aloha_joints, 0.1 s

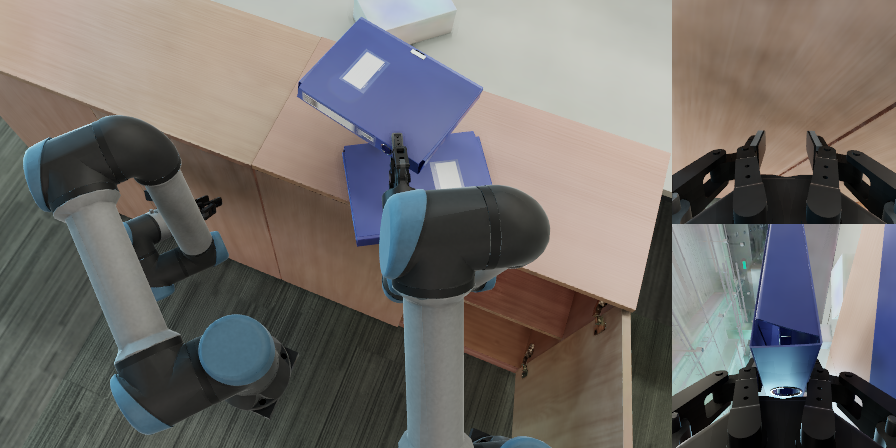R joints -152 -41 122 -261 -93 90, 498 152 172, 91 43 0, 0 0 -100, 34. L joints -131 -15 117 -223 -141 20, 367 584 -177, 80 -27 -54, 1 -89 46, 40. Camera -133 15 1213, 37 16 -91, 39 -92 0
[-2.284, -0.258, 2.045, -3.885, -2.465, 0.348, 0.47, -2.654, -0.722, 2.131, -4.550, -1.619, 1.572, 0.40]

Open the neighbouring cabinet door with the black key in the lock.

[-2.138, -0.206, 1.814, -3.781, -2.490, 0.497, 0.47, -2.654, -0.722, 2.131, -4.550, -1.619, 1.572, 0.00]
